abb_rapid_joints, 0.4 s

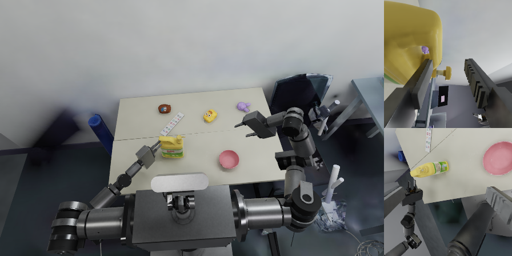R joints 164 -69 61 97 79 -107 -94, 425 -303 434, 25 56 -79, -34 -71 -61, 78. L joints -86 -82 132 -97 -63 -1 -36, 493 150 223, 75 -67 -1, 7 5 100, 31. Camera -162 -32 1417, 53 -1 -85, -6 -100 -2
T_ROB_R: MoveAbsJ [164.3,-68.6,60.7,96.9,78.6,-107.1,-93.5], vmax, fine, tool0;
T_ROB_R: g_MoveTo 77.8;
T_ROB_L: MoveAbsJ [-86.4,-82.0,131.8,-97.0,-62.9,-0.6,-35.6], vmax, fine, tool0;
T_ROB_L: g_MoveTo 30.9;

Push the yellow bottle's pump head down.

T_ROB_L: MoveAbsJ [-82.3,-87.0,125.2,-101.5,-55.5,7.8,-38.5], vmax, fine, tool0;
T_ROB_L: g_MoveTo 30.4;
